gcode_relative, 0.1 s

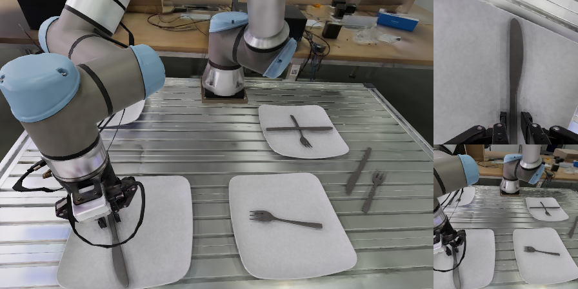R 506 -271 27, 2 1 -100, 41 -91 0, 22. Camera 748 -104 483, -70 10 -71, 6 100 7

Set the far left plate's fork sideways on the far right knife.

G91 G1 X0.2 Y0.6 Z8.5 A0.0 B0.0 C0.0 S21.6
